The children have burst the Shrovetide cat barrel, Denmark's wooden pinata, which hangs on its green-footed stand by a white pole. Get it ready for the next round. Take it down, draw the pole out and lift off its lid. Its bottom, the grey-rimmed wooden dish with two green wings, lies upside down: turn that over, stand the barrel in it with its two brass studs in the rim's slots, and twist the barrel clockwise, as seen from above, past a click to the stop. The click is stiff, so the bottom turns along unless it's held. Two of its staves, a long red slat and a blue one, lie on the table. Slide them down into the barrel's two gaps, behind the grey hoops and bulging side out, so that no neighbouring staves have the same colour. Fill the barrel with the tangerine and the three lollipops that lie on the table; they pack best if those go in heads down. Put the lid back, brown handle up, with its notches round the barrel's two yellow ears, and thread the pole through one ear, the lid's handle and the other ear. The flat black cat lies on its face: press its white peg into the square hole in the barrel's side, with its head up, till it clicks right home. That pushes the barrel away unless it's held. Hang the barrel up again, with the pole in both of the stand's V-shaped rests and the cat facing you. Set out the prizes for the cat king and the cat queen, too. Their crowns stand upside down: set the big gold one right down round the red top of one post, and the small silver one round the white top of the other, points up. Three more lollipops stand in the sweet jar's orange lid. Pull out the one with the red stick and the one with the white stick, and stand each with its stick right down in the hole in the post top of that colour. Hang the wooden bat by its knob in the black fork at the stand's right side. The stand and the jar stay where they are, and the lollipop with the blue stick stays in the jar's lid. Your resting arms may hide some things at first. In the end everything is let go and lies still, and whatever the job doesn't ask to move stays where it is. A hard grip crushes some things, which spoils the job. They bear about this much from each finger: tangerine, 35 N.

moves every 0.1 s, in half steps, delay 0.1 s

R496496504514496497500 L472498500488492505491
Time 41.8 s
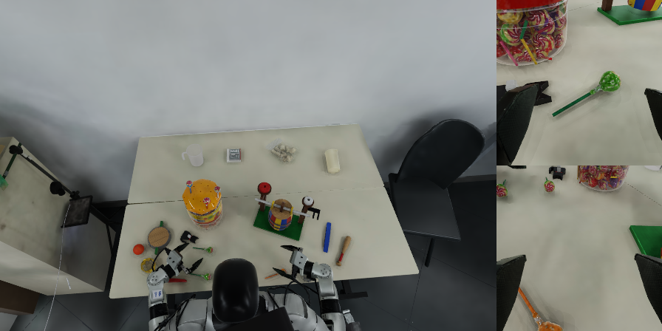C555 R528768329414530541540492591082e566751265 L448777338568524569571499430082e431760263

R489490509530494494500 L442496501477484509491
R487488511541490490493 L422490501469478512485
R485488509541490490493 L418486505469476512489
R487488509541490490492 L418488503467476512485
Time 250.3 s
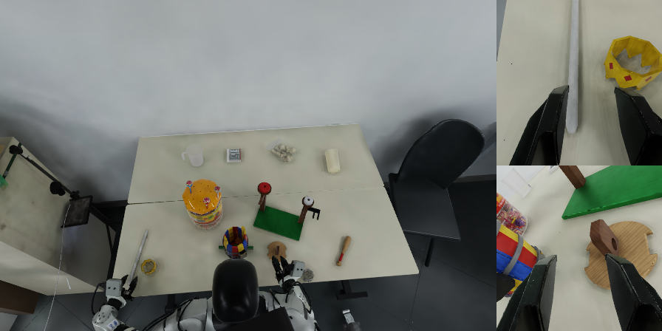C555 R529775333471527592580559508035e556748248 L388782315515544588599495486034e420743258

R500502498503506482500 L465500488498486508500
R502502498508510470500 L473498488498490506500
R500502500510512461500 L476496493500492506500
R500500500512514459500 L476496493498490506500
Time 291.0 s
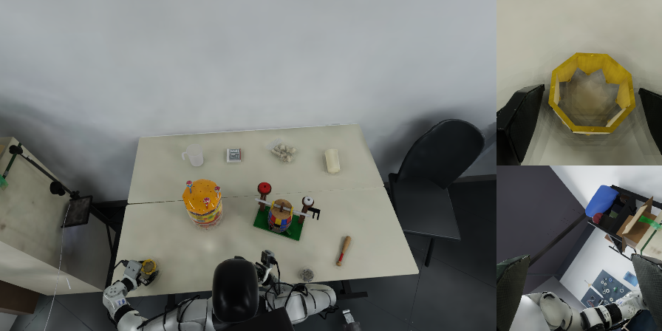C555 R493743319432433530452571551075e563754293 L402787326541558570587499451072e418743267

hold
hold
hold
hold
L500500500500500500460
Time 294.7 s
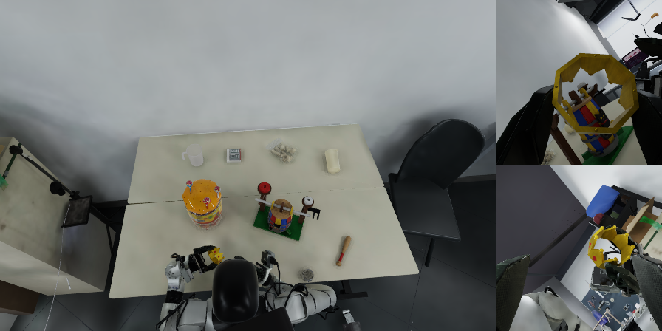C555 R493742319433432530452571551075e563753293 L478738323588454512541561433052e436766274

L535490492512512495490
L528492494512510497490
L529490492512510497490
L530488494512512497490
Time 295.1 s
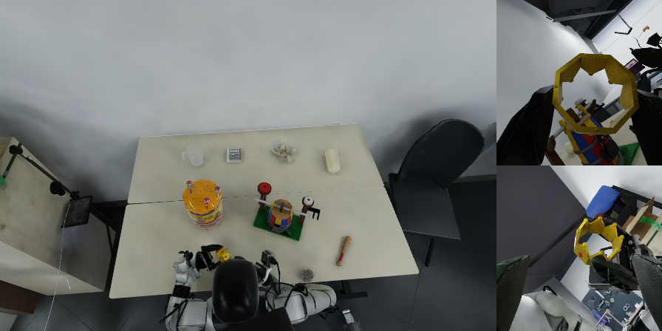C555 R493742319433432530452571551075e563753293 L483736323587451504540565436052e439768279

L526492494510510497490
L522492493508510498490
L523492491508508498490e505500518
L522492493510510499490
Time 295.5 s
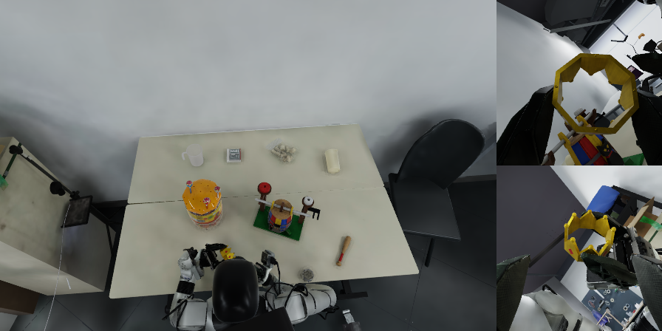C555 R493742319433432530452571551075e563753293 L486735322586450498538568437052e441768282

L522492493510508497490
L514494495506506498490
L510496493502506498490
L508496494
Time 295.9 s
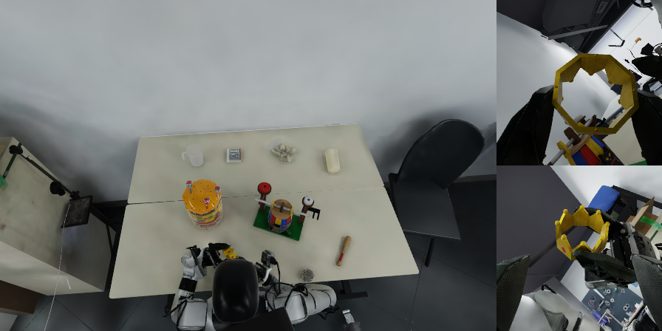C555 R493742319433432530452571551075e563753293 L488734322586449495538570439052e442768284

L508496494
L506498494
L506498494
L506498496
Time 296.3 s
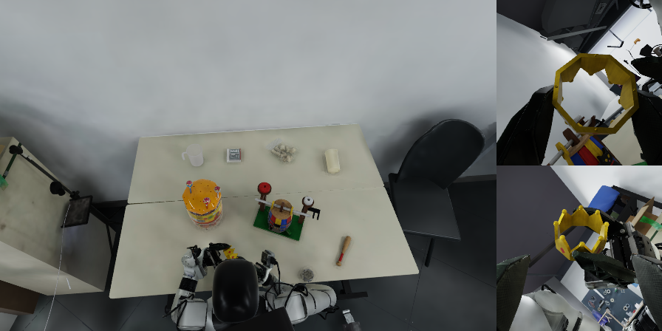C555 R493742319433432530452571551075e563753293 L488734322586449493537570439052e442768284

L504498498
hold
hold
hold
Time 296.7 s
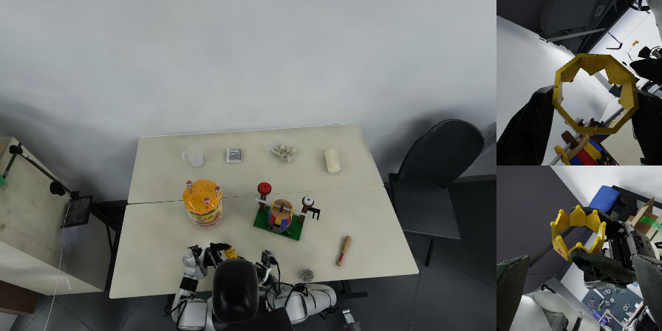C555 R493742319433432530452571551075e563753294 L489734322585449492537570439052e442768285

R479480509500498498500
R461460516500496496500
R455450515
R461456514e482516501
R477474509502500500460e488516491
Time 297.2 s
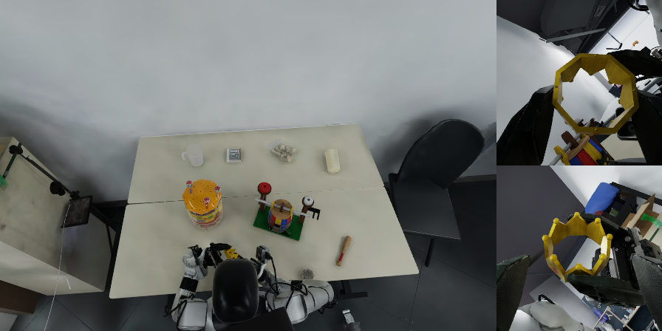C555 R487736322431434530452573549075e561754297 L489734322585448492537570439052e443768285

R490484501504498498460
R496492500504498498460
R496498496502498498460
R496498496502498500460
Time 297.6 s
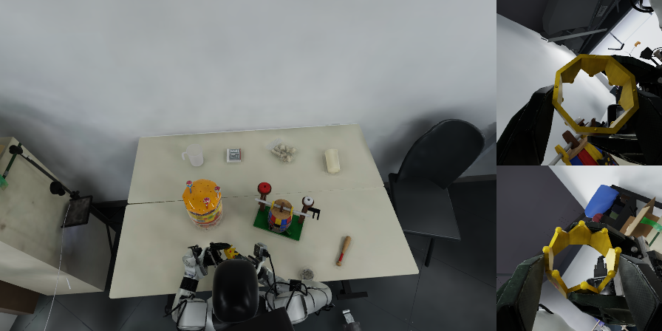C555 R486734323431434530453572551052e560755296 L489733322585448493538569438052e443768285

R496498496502498500460
R496498496
R496498498
hold
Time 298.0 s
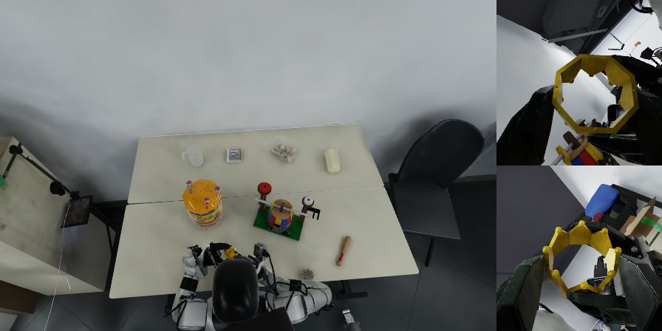C555 R486734323431434529453572551052e560755296 L489733322585447493538569439052e443768285

hold
L500500498500500502516
L500500498500500502516
L502500500500500502513
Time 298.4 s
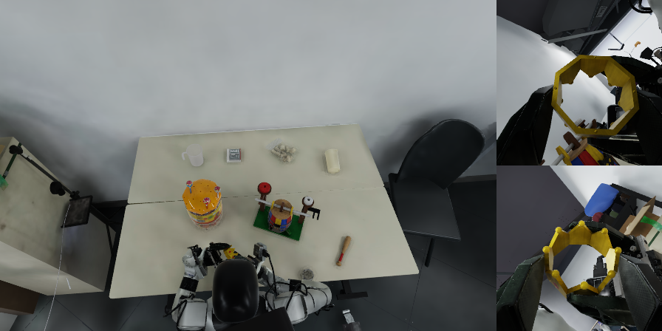C555 R485734322430434528452572549052e560755296 L489733321585449491536571439065e443768285

R506498502 L498500504
R506498502 L498500504
R504500502
hold
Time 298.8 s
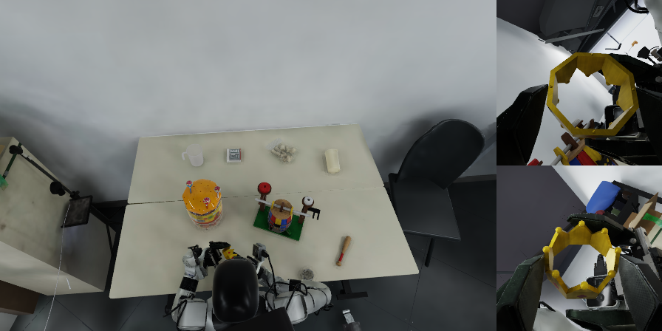C555 R485734322431434528451572550052e560756296 L489733321585449492536570439066e442768285

L474516504
L449530507
R509494523501512488490 L451532513494502498500
R518486543503524476490 L469528520488504497500
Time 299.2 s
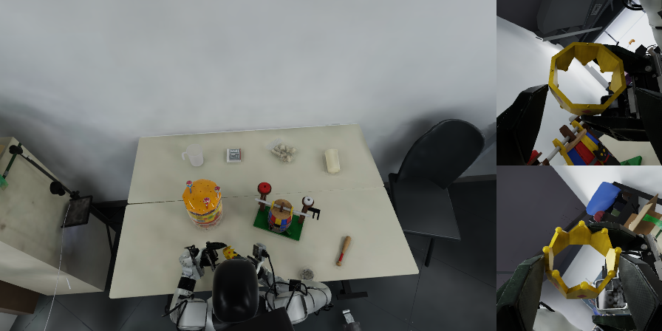C555 R486734323430435529454573551052e561754295 L484738322586450492535570438066e440767286

R525474558506530470490e529474488 L506520528480508499500e489488523
R525468560506532472490e525478485 L532516534474510500500e492488530
R525468560508532470490 L529512522480508501500
R525468560508532468490 L516506509490504499500
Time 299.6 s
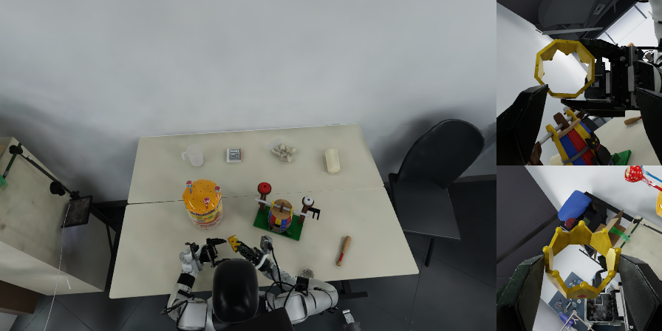C555 R490731333425449542480578559052e566750295 L486741327586449494532561428066e439766288

R526470562508534470490 L504502502
R528470562508534470490
R530470562506534470490e512476503
R530470562506534470490e510480503
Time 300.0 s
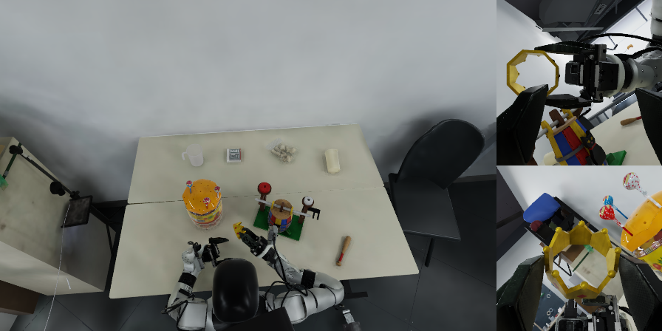C555 R494727344425463555509577564052e569743297 L486741327586449495531560427066e439765289

R528470562508534470490 Le488492505
R528470562510534469490 Le488490507
R530472562508534468490
R532478564504534468490
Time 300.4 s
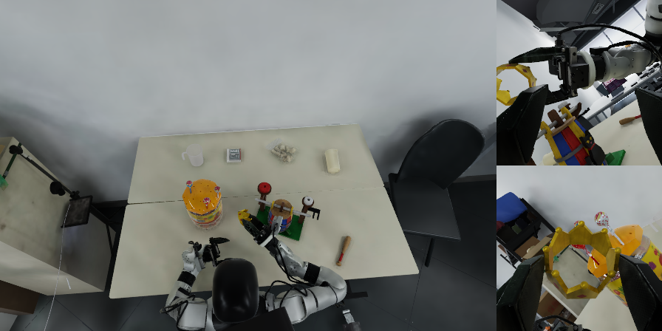C555 R498723354430474567534570563052e570738299 L487741327586450494530561427066e438765290

R532484564502534466490
R532488562498532466490e497482518
R533494560496532466490e495486518
R533494558494530466490
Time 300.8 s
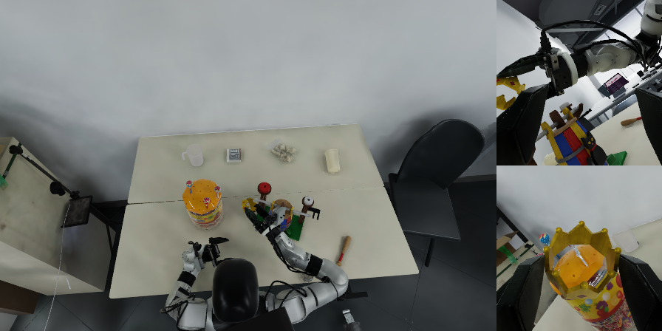C555 R502722363439488578559559555052e570733303 L487741327586449494531561427066e438765290

R531496556492530465490
R533504554488530465490
R531516550484528465490 Le490492505
R531520548482526463490e482488527 Le490492505
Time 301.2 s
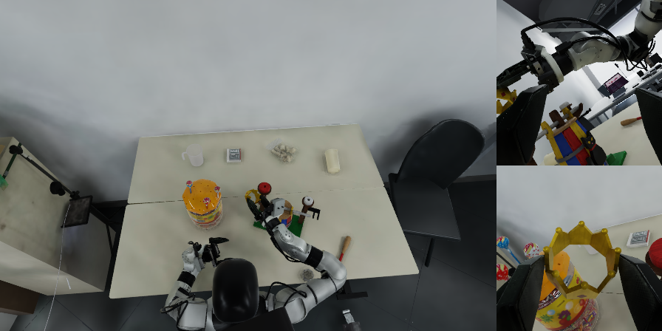C555 R506721371450504587578545543052e568729308 L487741328586449494531561427066e438764290

R531520548480526463490e478492531
R533516546482526465490
R535510546484528465490
R531518544482528465490
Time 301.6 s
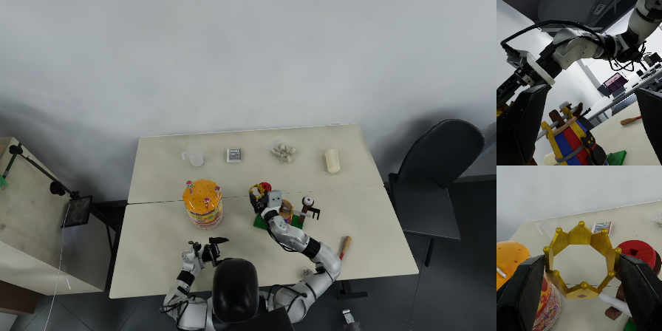C555 R509725379466522591592528527052e564727313 L487741327586449494531561427066e437764291

R524512531485520477490
R526510528487518479490
R524506527489516481490
R520498527491516481490e466498526
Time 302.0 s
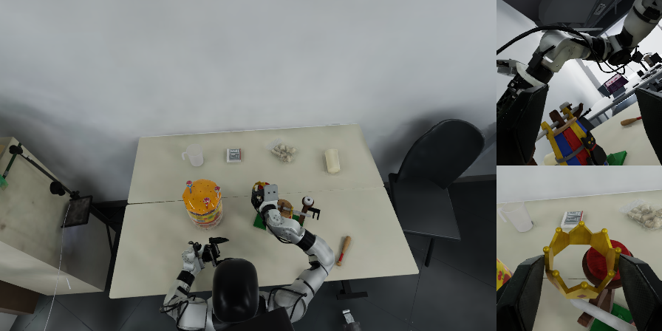C555 R512728384479534592598514517052e559726318 L487741327586449494531561427066e437764291

R517502519493512488490e473510518
R517496515495512490490
R525488519499514490490
R519490519497512490490
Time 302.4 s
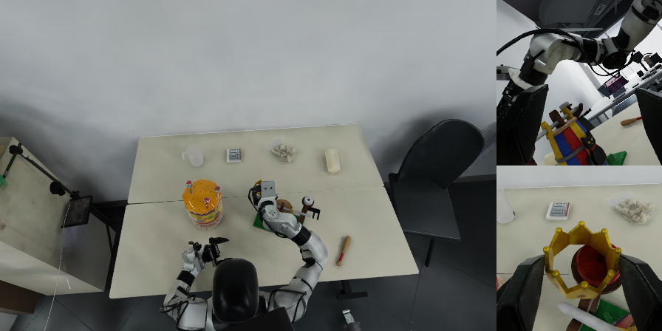C555 R513730386487540591599507511052e554726321 L487741327586449494531561427066e437764291

R515496519495512488490e471502516
R515496519495512488490e467504518
R515492515498510492490
R517490509500508496490
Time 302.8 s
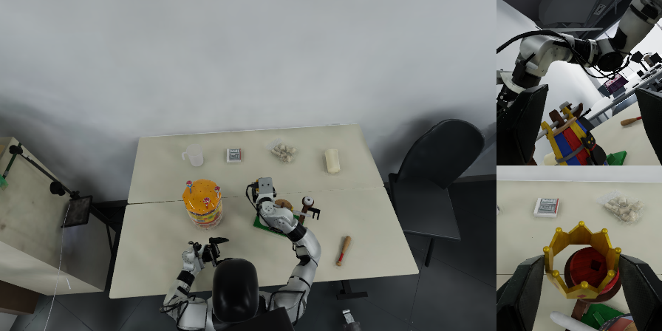C555 R514732389494544590600499507052e551726323 L487741327586449494531561427066e437764291

R512490505
R506488502
R506488502
R506488502
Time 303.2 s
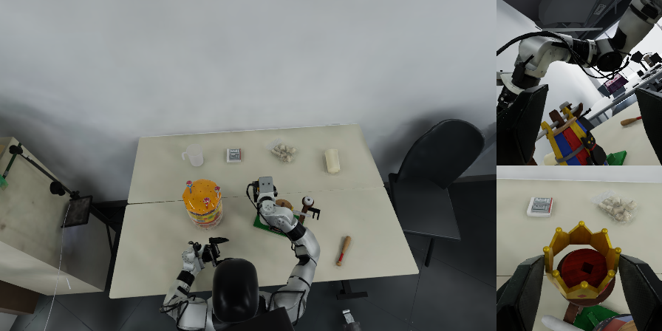C555 R515732389497544590600498505052e550726324 L487741327586449494531561427066e437764291

R502488502
R500492502
R500496500
hold
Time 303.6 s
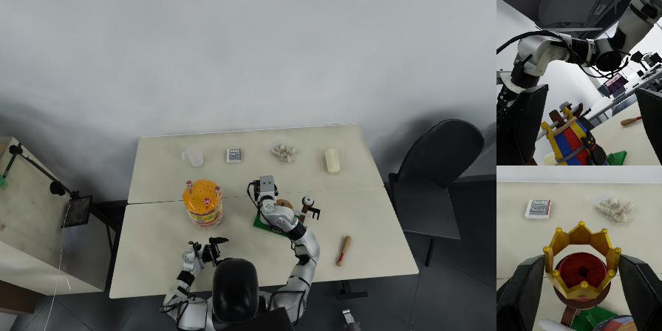C555 R516730389497544590600499504052e550726324 L487741327586449494531561427066e437764291

hold
R502500496500500498490
R506504494500502494490
R504502494
R502504498e496510502
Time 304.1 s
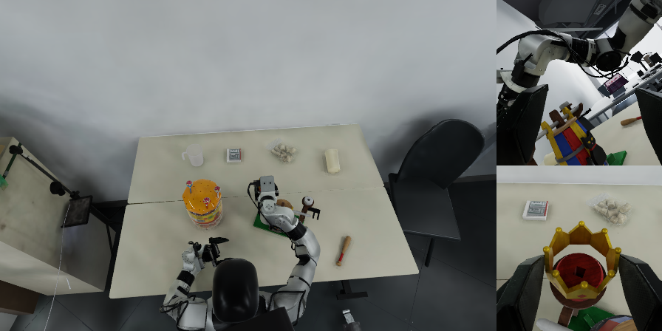C555 R517730389499543590600497503052e550726324 L487741327586449494531561427066e437764291

R502514498e496520500
R502518500
R508512502
R500512500502492500490
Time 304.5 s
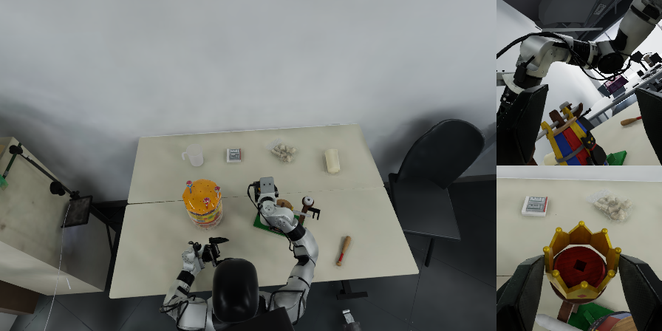C555 R517732389499544590600497503052e550728323 L487741327586449494531561427066e437764291

R500516500502484500490
R500512500502488498490e504520494
R500510500502486498490e502520496
R502512500502484498490
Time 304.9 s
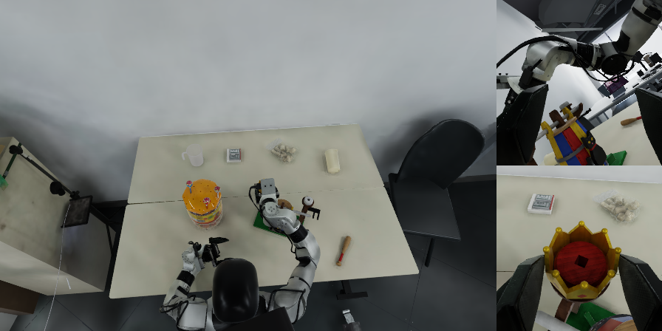C555 R516734389492544590599498510052e551730322 L487741327586449494531561427066e437764291

R502510500500486498490
R502504500502494498490
R500504500
hold
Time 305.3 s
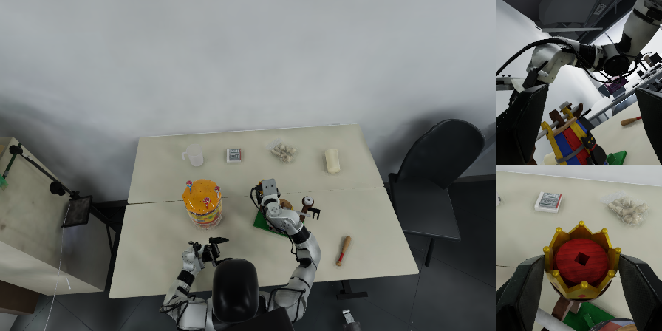C555 R516735389486543589599497517052e552731322 L487741327586449494531561427066e437764291

hold
R502504500
hold
hold
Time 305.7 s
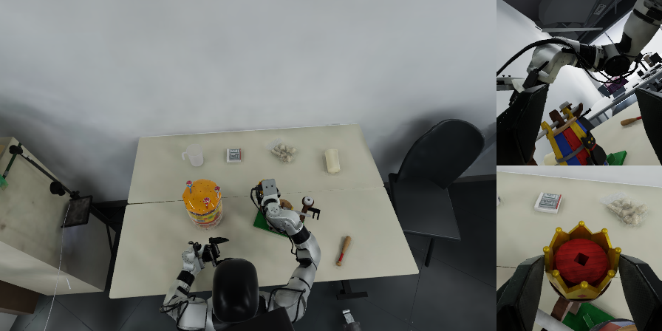C555 R516735389486543589599497517052e552731322 L487741327586449494531561427067e437764291

hold
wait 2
R500502498498500500516
R500502498498500500516
R500502498498500500513
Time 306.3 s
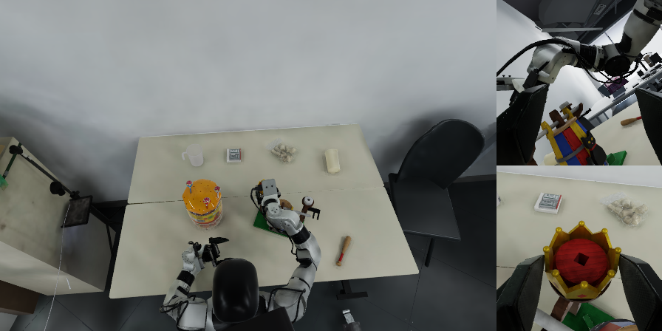C555 R516735389487543589599497516065e552731322 L487741327586449494531561427067e437764291

hold
hold
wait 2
R501472476502498498500
R505444450
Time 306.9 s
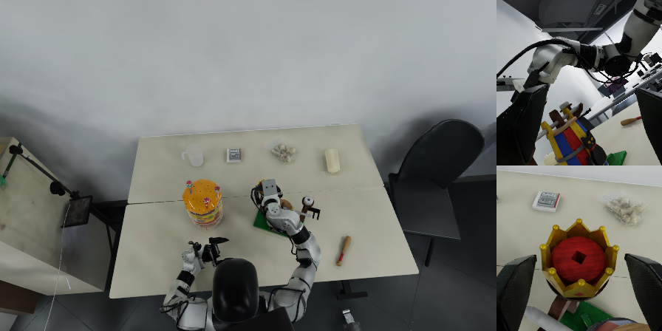C555 R518735388488544589599496515066e553731321 L487741327586449494531561427067e437764291

R512442429510492501500
R517460423514488503500
R513480445516488503500e513540481
R502480472512492503500e496526496
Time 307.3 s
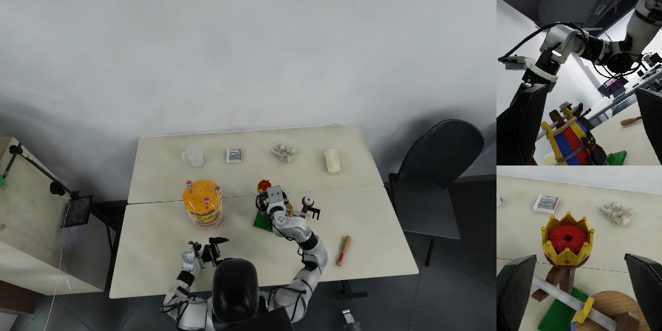C555 R521728377484538591598495519066e557732318 L487741327586449494531561427067e437764291

R500486492506498500500
hold
hold
R496500498
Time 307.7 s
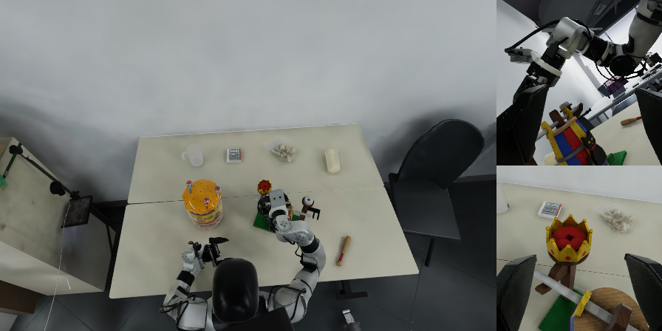C555 R521726376484535592598494519066e557734318 L487741327586449494531561427067e437764291

R496500498
hold
hold
hold
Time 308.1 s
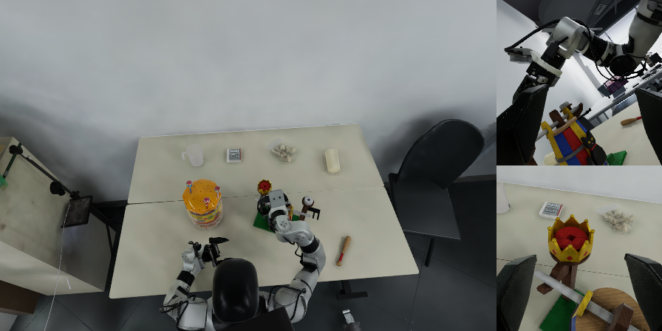C555 R521726376483535592598495520066e558736316 L487741327586449494531561427067e437764291

hold
R516506475506492504500
R531512452514486507500
R536510438520484507500
R538498438526484508500
R544500440528486508500e529558408
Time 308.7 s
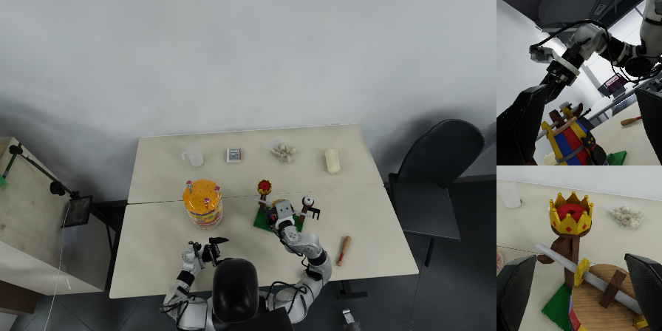C555 R526731366472528592596499530066e563744306 L487741327586449494531561427067e437764291

R548506441526488506500e520558399
R549506443524488501500
R547510445522488501500
R551520449516490499500
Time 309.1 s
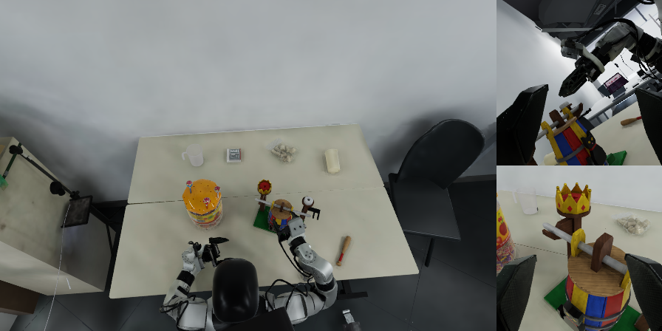C555 R533734355461516591592501539066e565753288 L487741327586449494531561427067e437764291

R549530449510492495500e493516381
R547532449506490492500e493498383
R541532448504486494500
R537536452500486494500
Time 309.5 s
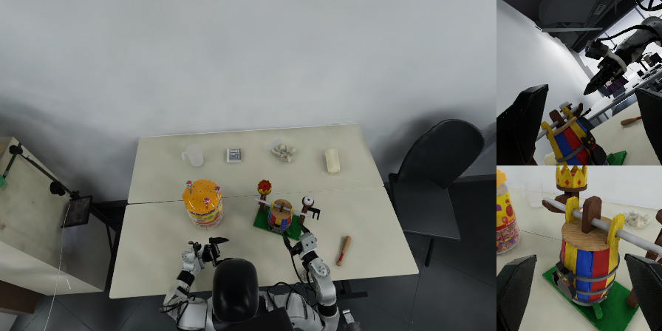C555 R540741345455514588589499545066e562756269 L487741327586449494531561427067e437764291

R539548450494488492500
R539554450491488489500
R539558448489486489500
R537560448487486489500
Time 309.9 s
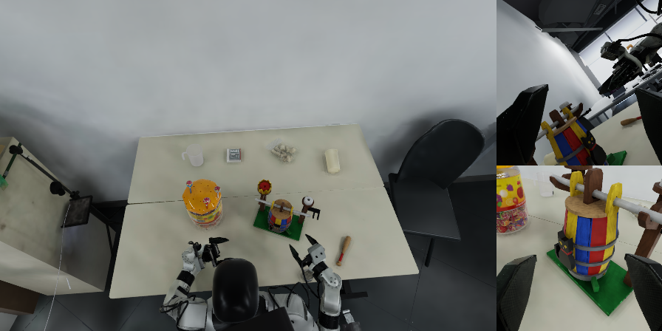C555 R547748337449518584585498552066e559755258 L487741327586449494531561427067e437764291

R537562446486488491500
R535564446486486491500
R537566444484486491500
R537566442485486489500
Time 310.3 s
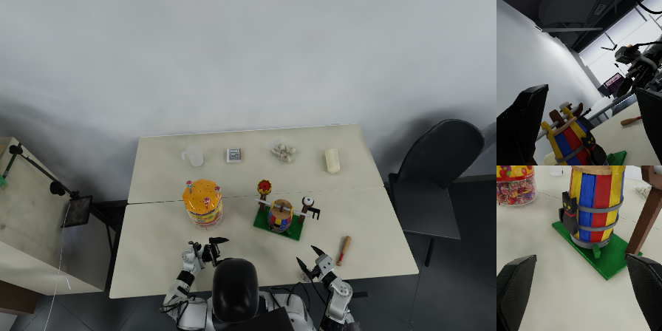C555 R553757328443524579581497559066e557753254 L487741327586449494531561427067e437764291

R538568440483486489500
R536568440483486491500e511474483
R533564442483488491500e517470483
R523544455488492493500
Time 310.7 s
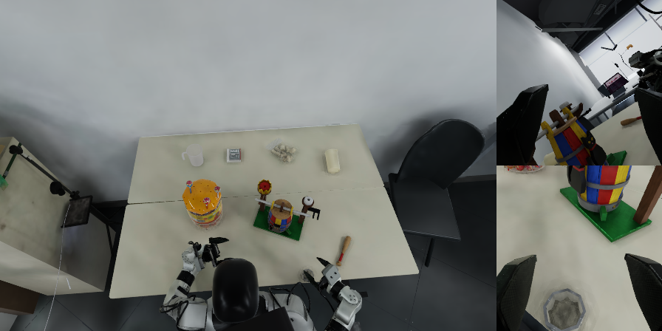C555 R560769319440535572576498565066e557752252 L487741327586449494531561427067e437764291

R516532465492494498500
R516530465492492498500
R518532465490492495500e518474495
R516530467488494495500e521468491
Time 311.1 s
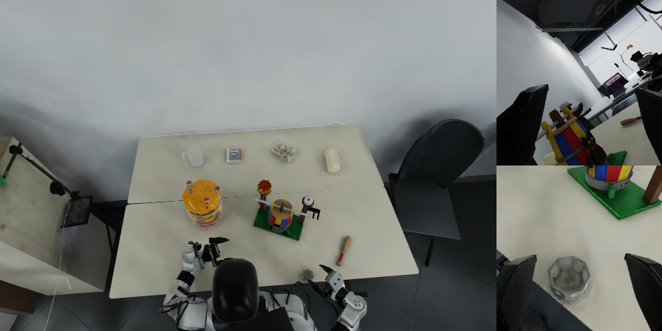C555 R563773315437538568573498569066e559750252 L487741327586449494531561427067e437764291

R510522471492496498500
R509516479
R509514479494498500500
R509516477492498500500e516474497
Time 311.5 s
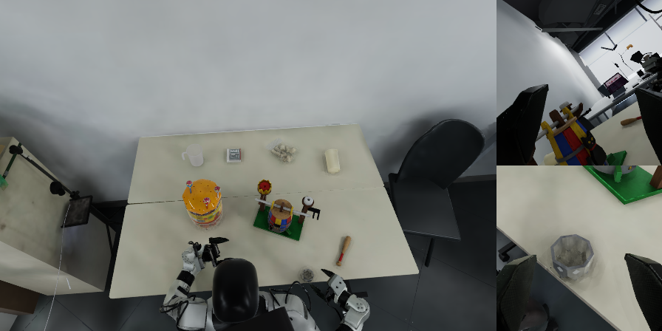C555 R564776313436539566572498570066e562747252 L487741327586449494531561427067e437764291

R509516477492496498500e518468497
R507514478494498500500
R505510484
R505504486
